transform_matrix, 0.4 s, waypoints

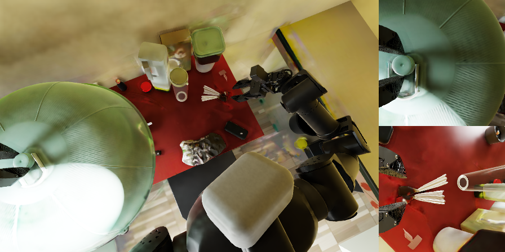R 427 -264 117, 36 50 -78, 81 -59 0, 44. L 354 420 547, 1 -3 -100, -95 -31 0, 37. Camera 207 68 958, 18 -8 -98, -40 -92 0
right matrix: 0.460 0.811 0.362 0.427 0.636 -0.585 0.503 -0.264 0.620 -0.001 -0.785 0.117; gripper: 0.044
left matrix: 0.308 -0.951 0.009 0.354 -0.951 -0.308 -0.033 0.420 0.034 0.002 -0.999 0.547; gripper: 0.037

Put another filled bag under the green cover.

right matrix: 0.328 0.910 0.255 0.439 0.716 -0.415 0.561 -0.269 0.616 -0.001 -0.788 0.100; gripper: 0.039
left matrix: 0.307 -0.952 0.009 0.354 -0.951 -0.307 -0.032 0.420 0.033 0.001 -0.999 0.546; gripper: 0.000
